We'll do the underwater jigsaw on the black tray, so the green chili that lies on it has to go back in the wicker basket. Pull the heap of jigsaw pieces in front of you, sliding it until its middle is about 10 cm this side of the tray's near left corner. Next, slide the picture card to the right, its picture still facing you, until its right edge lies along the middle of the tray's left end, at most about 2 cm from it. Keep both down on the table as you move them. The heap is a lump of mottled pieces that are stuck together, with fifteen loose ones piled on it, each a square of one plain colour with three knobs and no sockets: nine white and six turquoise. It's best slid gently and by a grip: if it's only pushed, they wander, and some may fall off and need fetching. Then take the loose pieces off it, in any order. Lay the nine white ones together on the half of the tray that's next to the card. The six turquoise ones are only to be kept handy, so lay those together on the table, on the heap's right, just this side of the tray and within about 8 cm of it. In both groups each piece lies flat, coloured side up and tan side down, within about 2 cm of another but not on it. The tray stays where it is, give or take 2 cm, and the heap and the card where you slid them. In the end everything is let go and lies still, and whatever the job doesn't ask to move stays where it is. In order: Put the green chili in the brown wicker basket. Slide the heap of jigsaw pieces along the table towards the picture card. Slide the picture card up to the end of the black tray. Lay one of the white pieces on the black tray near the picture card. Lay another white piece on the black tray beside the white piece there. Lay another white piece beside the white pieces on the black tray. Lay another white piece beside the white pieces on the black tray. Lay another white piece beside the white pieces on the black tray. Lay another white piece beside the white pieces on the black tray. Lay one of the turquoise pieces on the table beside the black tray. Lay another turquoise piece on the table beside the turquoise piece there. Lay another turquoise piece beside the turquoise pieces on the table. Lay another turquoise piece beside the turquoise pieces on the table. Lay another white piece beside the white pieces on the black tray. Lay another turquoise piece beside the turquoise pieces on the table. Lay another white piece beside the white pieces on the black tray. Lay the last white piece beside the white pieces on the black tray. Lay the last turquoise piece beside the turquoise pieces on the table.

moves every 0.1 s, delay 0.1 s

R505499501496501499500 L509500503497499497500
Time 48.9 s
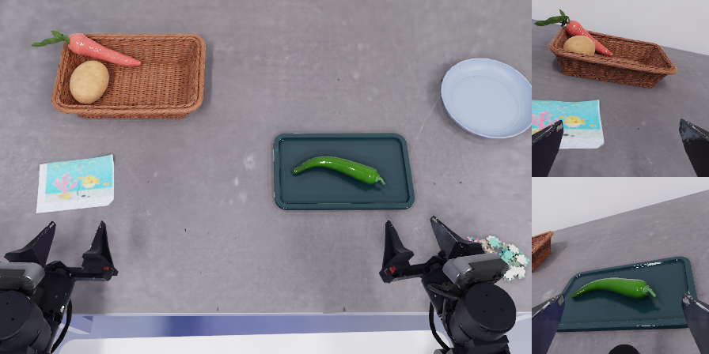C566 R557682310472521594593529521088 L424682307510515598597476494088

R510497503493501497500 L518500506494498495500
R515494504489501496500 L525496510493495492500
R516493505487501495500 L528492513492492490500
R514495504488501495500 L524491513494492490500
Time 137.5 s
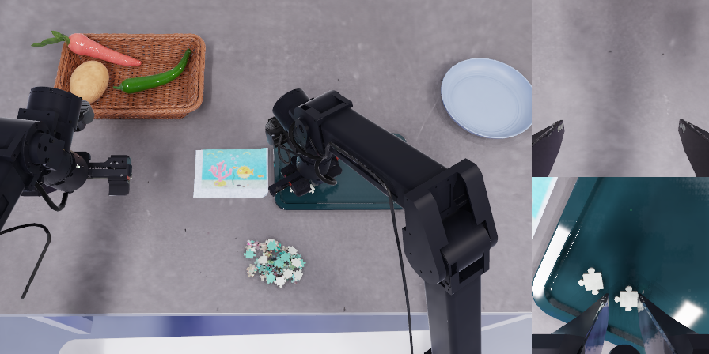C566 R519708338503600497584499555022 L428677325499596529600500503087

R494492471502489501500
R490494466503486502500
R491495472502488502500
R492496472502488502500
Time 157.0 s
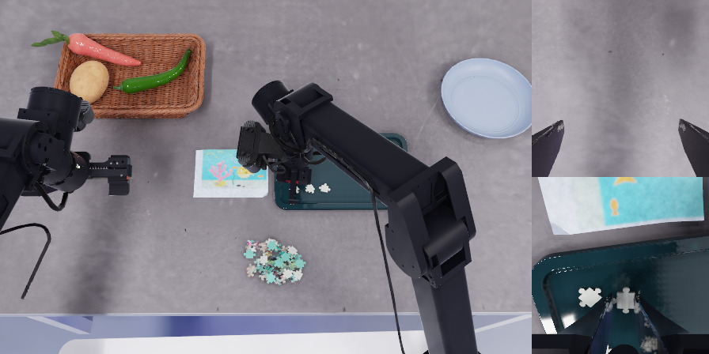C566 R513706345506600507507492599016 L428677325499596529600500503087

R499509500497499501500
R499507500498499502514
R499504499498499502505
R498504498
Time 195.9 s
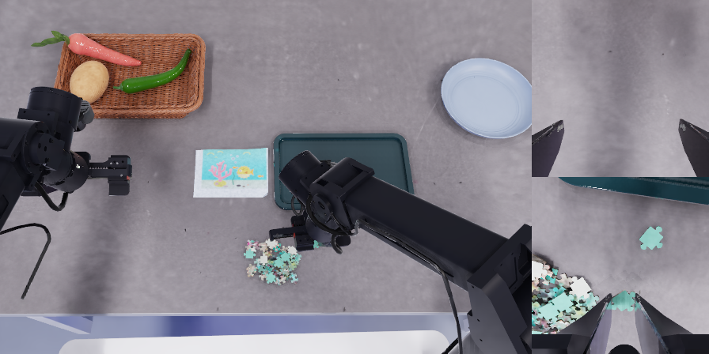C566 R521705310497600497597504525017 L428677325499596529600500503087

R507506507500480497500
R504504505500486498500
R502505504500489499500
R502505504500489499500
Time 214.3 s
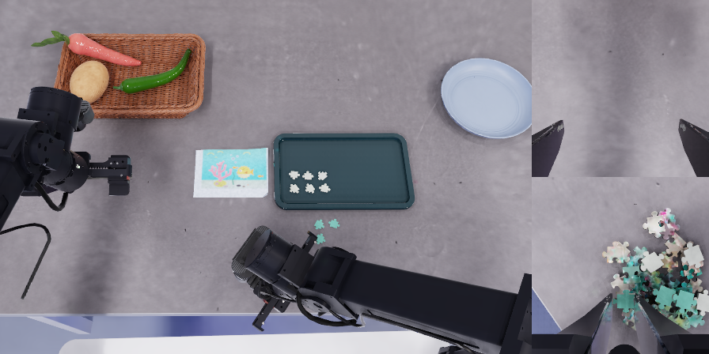C566 R502706293474594522552494585016 L428677325499596529600500503087

hold
hold
hold
hold
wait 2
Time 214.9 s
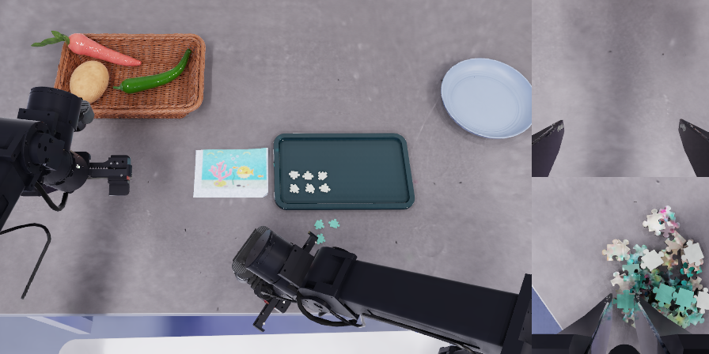C566 R502706293475594522552494585016 L428677325499596529600500503087

R501497499
R502493498
R511492504498498498500
R518494510496497495500
R527497516494495492500
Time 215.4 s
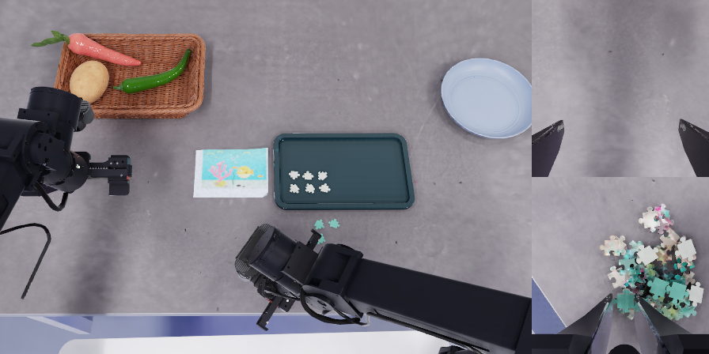C566 R504704294476595521552494585016 L428677325499596529600500503087

R531499517493493490500
R532501516493492490500
R532503516492492490500
R532503516492492490500
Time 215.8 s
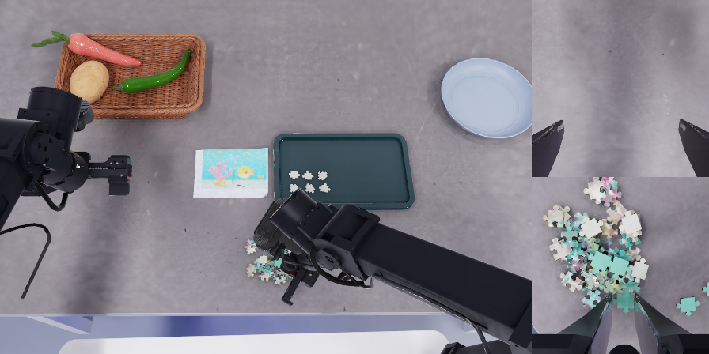C566 R517703303488599512545495589016 L428677325499596529600500503087

R530503515492492490500
R518502507494494494500
R514506505495495495500
R514508505495496495500
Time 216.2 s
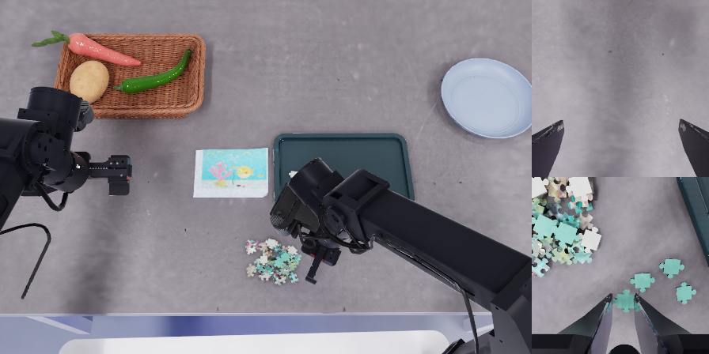C566 R524703309497600505538497592016 L428677325499596529600500503087

R515509506496496495500
R512507505497497496500
R509506504497497497500
R508505503497498497500
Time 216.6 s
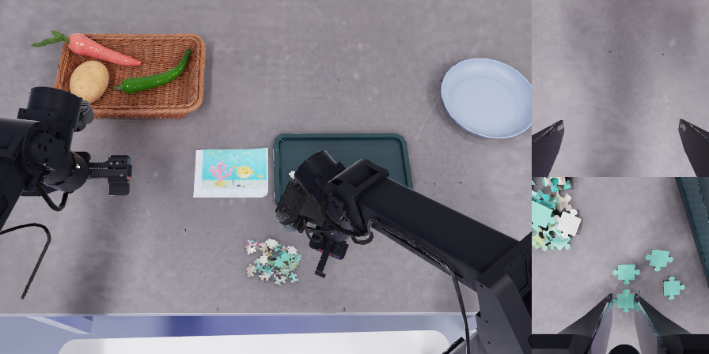C566 R528706311501600502536498593016 L428677325499596529600500503087

R508505502497498497500
R507506501498499498500
R506507501498499498500
R504508500
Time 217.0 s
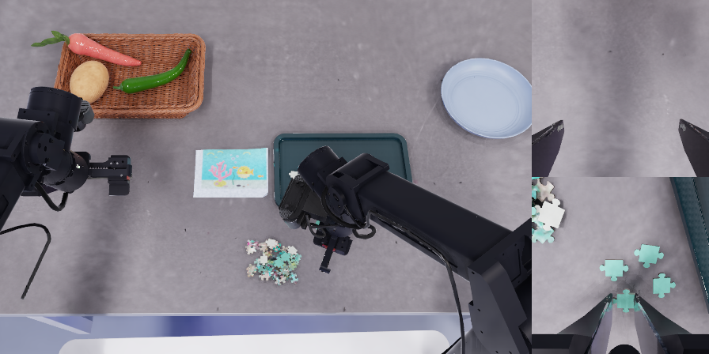C566 R531707313504600500534499594016 L428677325499596529600500503087

R503506499498499499514
R502503499
R501502498499500500496
R501502498499500500495
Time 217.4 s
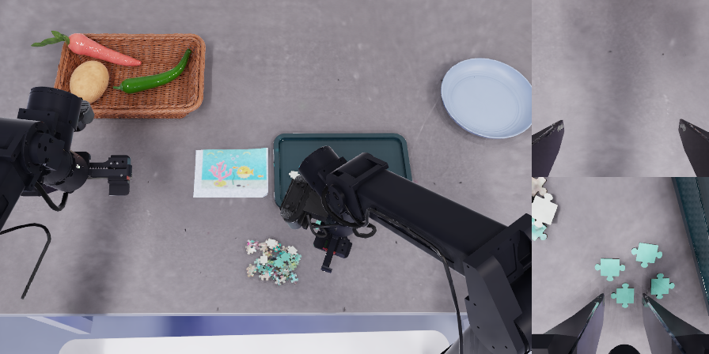C566 R531708313505600499533499594025 L428677325499596529600500503087

R501502498499500500495
R500501499
R500501499
hold
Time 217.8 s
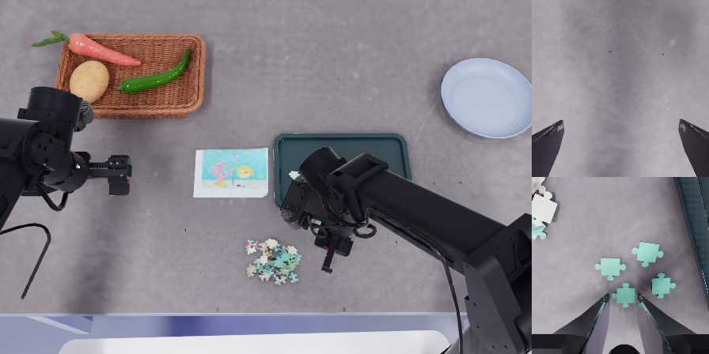C566 R531709313505600499533499594020 L428677325499596529600500503087

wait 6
R500496500
R500492500
R491490500500498500500
R481489499500496501500
R470491498499494502500
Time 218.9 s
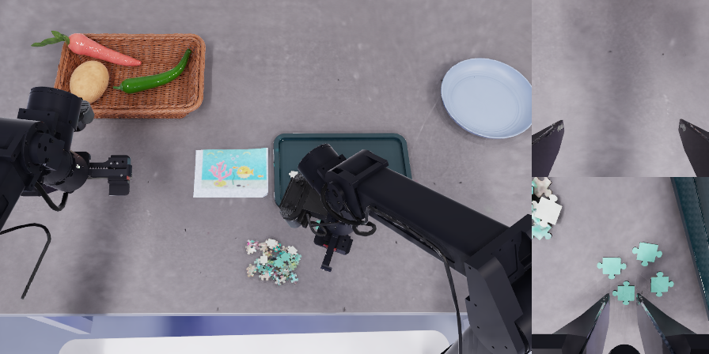C566 R529707313504600499532500595020 L428677325499596529600500503087

R464494496499493503500
R467496497499494503500
R470497497499495502500
R473497498499496502500
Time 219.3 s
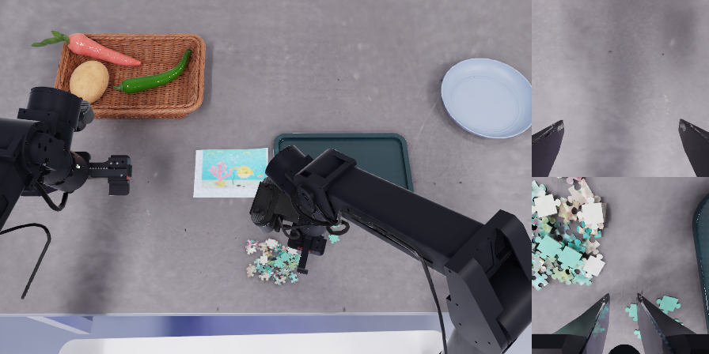C566 R517705312501600498522502597020 L428677325499596529600500503087

R476498498500496502500
R480498498500496502500
R484498499
R487498499500498501500
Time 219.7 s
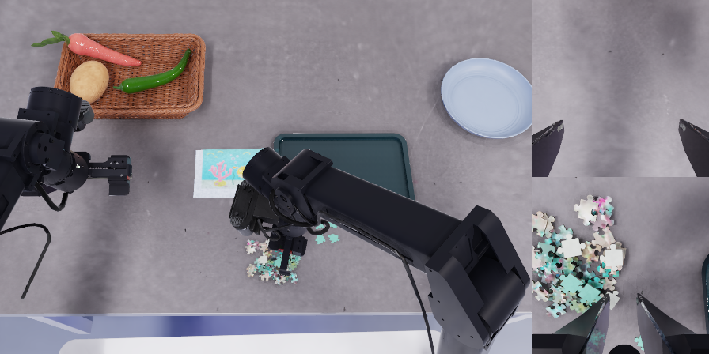C566 R508704311499600497517503599020 L428677325499596529600500503087

R489499499
R491499499499499500500
R491499499500499500500
R491499499500498501500
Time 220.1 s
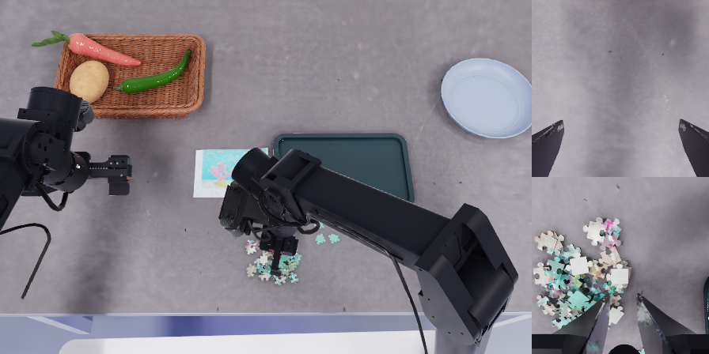C566 R505704311498600497515503599020 L428677325499596529600500503087

R491499499
R493499500
R496499500
R498499500
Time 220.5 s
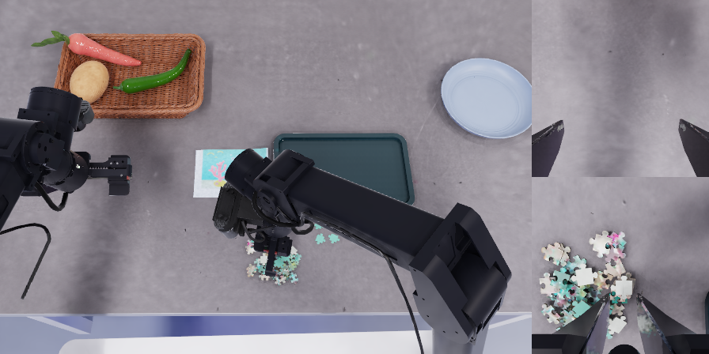C566 R503704311498600497513503599020 L428677325499596529600500503087

hold
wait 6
R499503499
R499506499
R500509499
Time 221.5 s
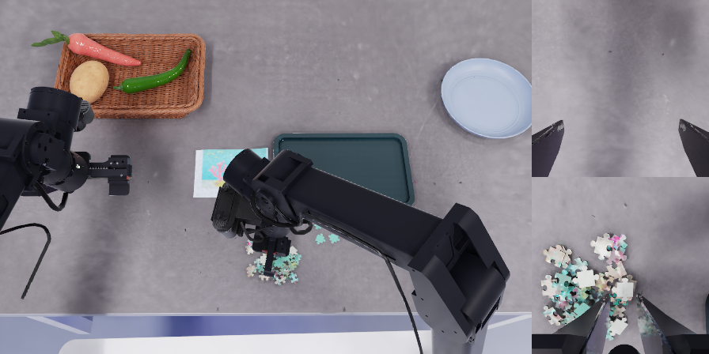C566 R502705310498600497513504599020 L428677325499596529600500503087

R500509500
R499506500
R499505501
R499505500
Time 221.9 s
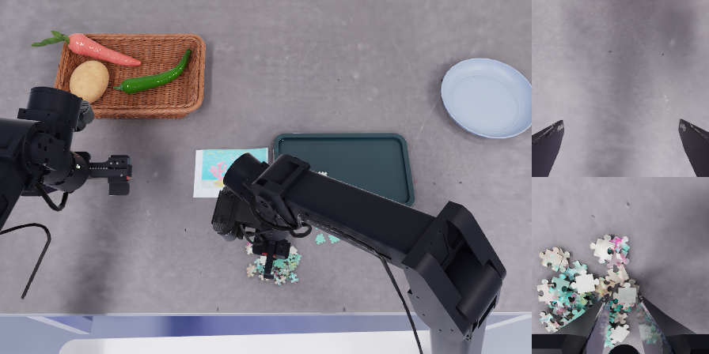C566 R502707310498600497513504599020 L428677325499596529600500503087

R500505500
R500503500
hold
hold
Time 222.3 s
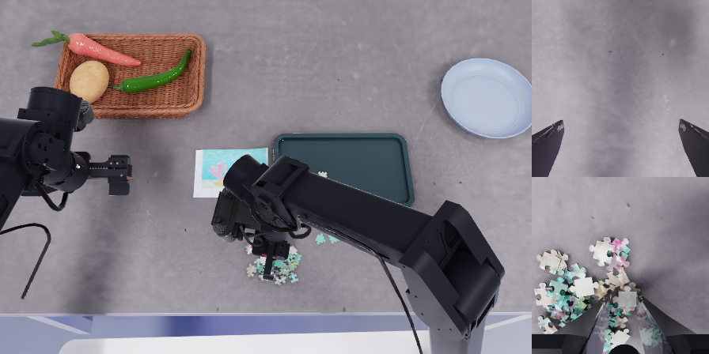C566 R502708310498600497513504599020 L428677325499596529600500503087

hold
hold
hold
hold
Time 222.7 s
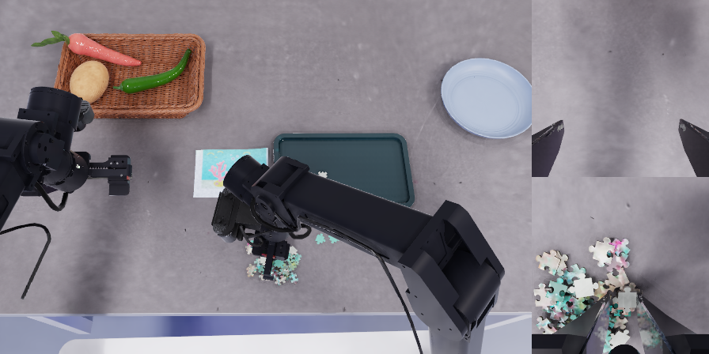C566 R502708310498600497513504599020 L428677325499596529600500503087

R500500500501500499495
R500500500501500499495
R501500501501500499495
R501500501500500500495
R501500501500500500495
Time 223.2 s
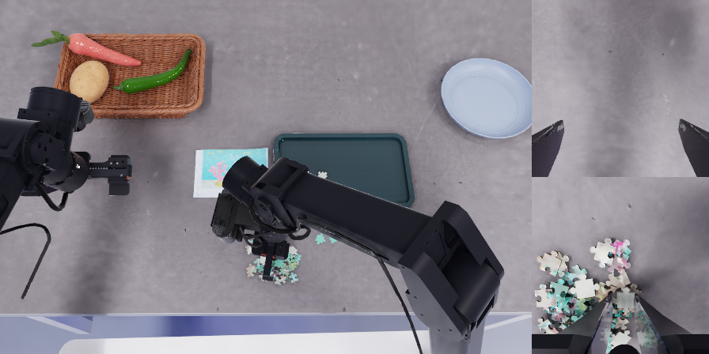C566 R502708310498600497513503599016 L428677325499596529600500503087

hold
R500497500500500500509
R500494500
R500495500
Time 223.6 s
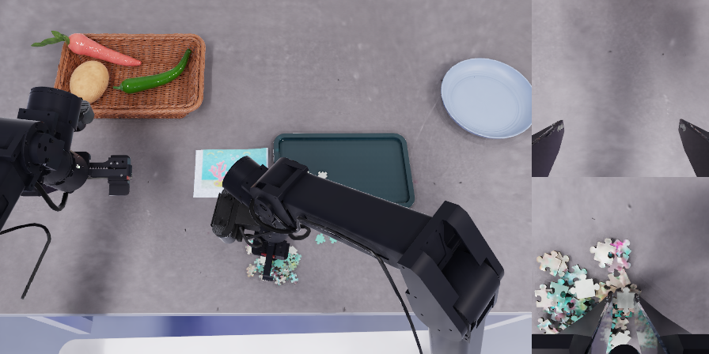C566 R502708310498600497513503599016 L428677325499596529600500503087

R500496501
R500497501
R500497501
R500497500
R500497500
R500497501
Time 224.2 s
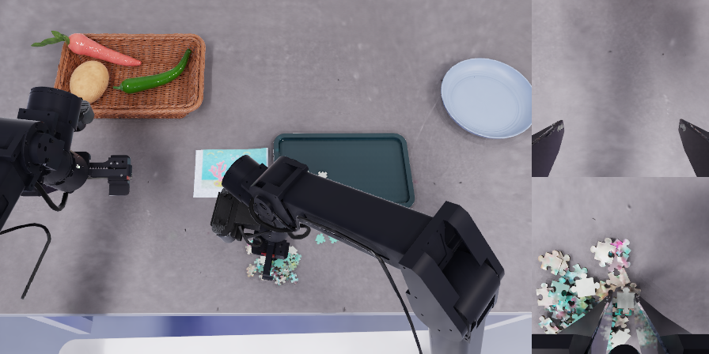C566 R502707310498600497513503599016 L428677325499596529600500503087

hold
hold
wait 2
R501496500
R501492500
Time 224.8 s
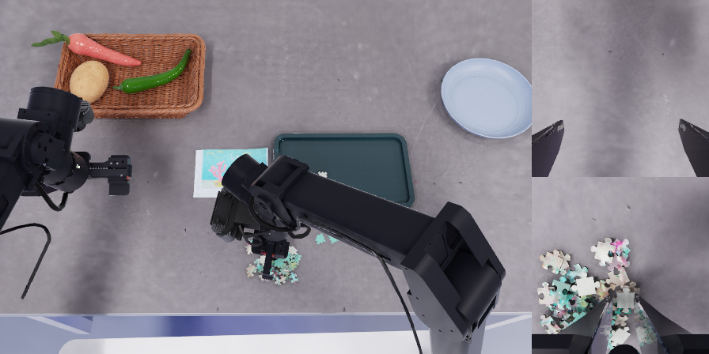C566 R502707310498600497513503599016 L428677325499596529600500503087

R503492510500499499500
R506495519
R511499529500498498500
R513502533500496497500
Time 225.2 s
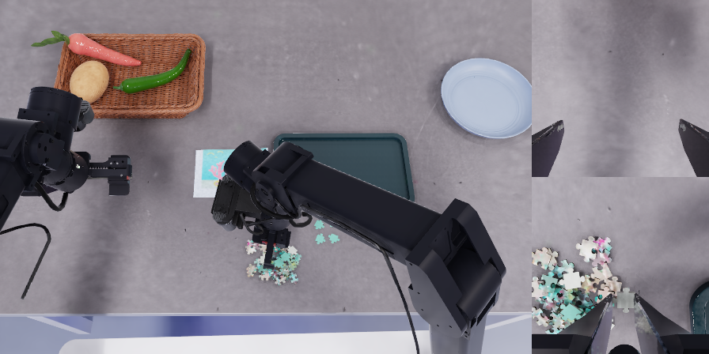C566 R503703317498600498513502599016 L428677325499596529600500503087

R512502531500496498500
R511503531500496498500
R511503533500496498500
R511503531500496498500
